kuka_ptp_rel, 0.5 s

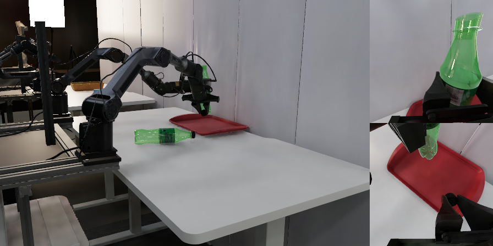R joints 26 141 -120 4 39 -14, 546 -23 103, 45 32 -84, 60 -80 2, 27. L joints -16 144 -98 5 -44 2, 648 112 195, 95 -31 3, -31 -95 -8, 58. Camera -284 -1280 379, 49 84 -22, 86 -50 0

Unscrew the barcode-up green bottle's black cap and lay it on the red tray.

R: PTP_REL {A1 0.20, A2 7.26, A3 -4.77, A4 -2.55, A5 -1.21, A6 4.91}
R: GRIP(0.0)
L: PTP_REL {A1 0.52, A2 4.99, A3 -5.61, A4 -0.79, A5 0.86, A6 -1.14}
L: GRIP(17.7)
